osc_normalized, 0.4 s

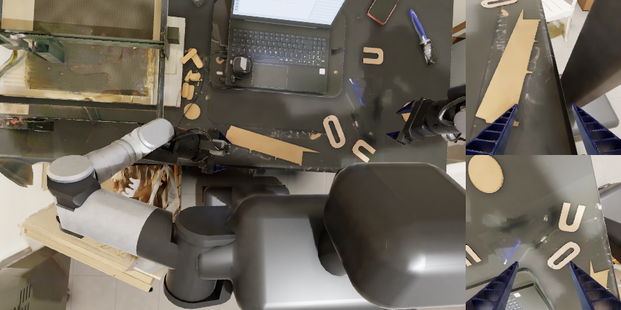R 261 -377 163, 0 0 -100, -89 45 0, 74. L 166 134 35, -18 -80 -58, -98 17 8, 79. Camera 159 202 992, 1 -9 -100, 0 -100 9

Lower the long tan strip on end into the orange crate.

[0.000, 0.000, 0.000, 0.000, 0.000, 0.000, -0.44, 0.374, -0.081, 0.003, 0.145, -0.124, -0.168, -0.54]
